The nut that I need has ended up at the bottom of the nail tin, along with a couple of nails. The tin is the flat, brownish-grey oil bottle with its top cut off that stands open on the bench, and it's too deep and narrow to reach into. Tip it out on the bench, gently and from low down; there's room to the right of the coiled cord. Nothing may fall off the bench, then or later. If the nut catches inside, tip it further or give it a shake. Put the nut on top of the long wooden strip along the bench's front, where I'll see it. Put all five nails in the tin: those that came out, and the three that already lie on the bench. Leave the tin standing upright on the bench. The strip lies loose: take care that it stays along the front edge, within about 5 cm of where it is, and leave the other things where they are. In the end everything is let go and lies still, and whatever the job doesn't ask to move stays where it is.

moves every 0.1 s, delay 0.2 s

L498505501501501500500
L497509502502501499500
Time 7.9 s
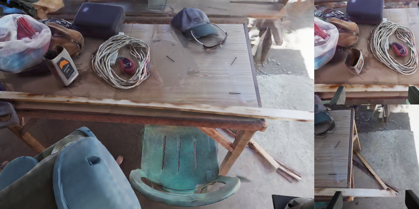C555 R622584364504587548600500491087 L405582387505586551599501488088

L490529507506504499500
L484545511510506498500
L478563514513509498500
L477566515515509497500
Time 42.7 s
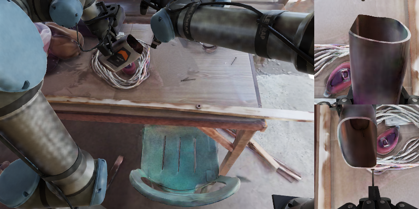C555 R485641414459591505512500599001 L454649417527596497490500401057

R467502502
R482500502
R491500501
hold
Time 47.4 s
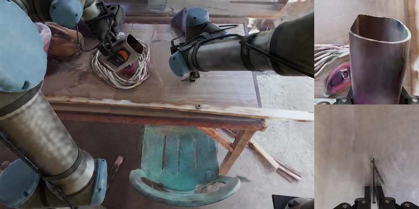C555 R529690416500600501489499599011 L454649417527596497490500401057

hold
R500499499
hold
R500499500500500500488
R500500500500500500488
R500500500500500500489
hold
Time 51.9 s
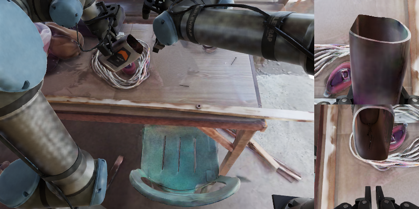C555 R496645412469595504513500599019 L454649417527596497490500401057

R552576491497505481500
R549578491497504481500
R534572493498503488500
R521565496498502492500
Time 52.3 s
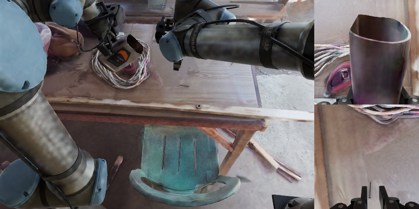C555 R515670408493600502518500598020 L454649417527596497490500401057

R508544498
R504526499
R501508499
R501504500
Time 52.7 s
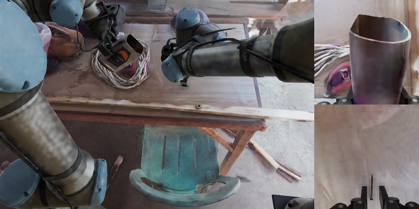C555 R520687407500600500520500598020 L454649417527596497490500401057

hold
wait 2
R500501500500500500493
R500502499500500500493
R500502499500500500493
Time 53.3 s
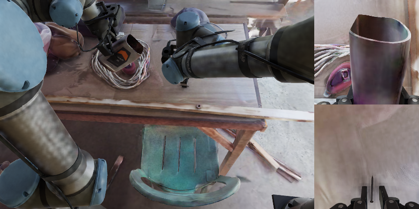C555 R520688407500600500520500598020 L454649417527596497490500401057

R500503499
R500502500
R500502500
R500501500
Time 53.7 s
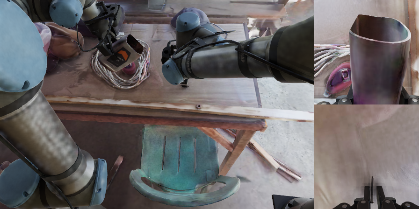C555 R520689407500600500520500598012 L454649417527596497490500401057

R500502500
hold
hold
R500501499
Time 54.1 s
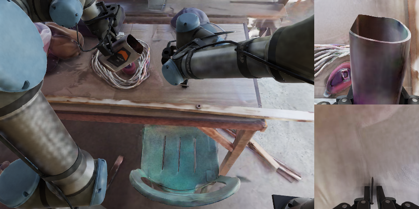C555 R520689407500600500520500598012 L454649417527596497490500401057

hold
R500502499
R500500500
hold
R500499499
hold
R500499500500500500487
R500500500500500500487
R500500500500500500488
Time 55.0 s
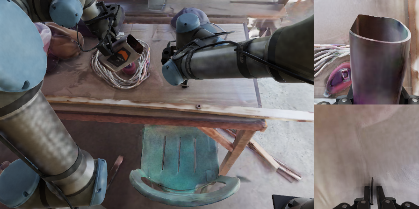C555 R520690407500600500520500598011 L454649417527596497490500401057

hold
hold
hold
R500493500
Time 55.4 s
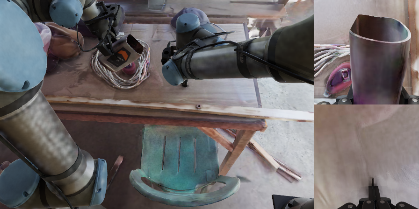C555 R520690407500600500520500598001 L454649417527596497490500401057

R500487500
R496459500500500501498
R492435502501499503498
R477410504502498509498
R465405506503496514498
R452410508503496518498
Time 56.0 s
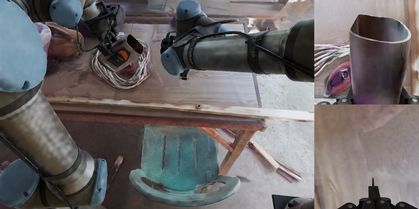C555 R518671408497600501519500598001 L454649417527596497490500401057

R449419508503495520498
R447449508503495520498
R447470508503495520498
R448492508502496515498
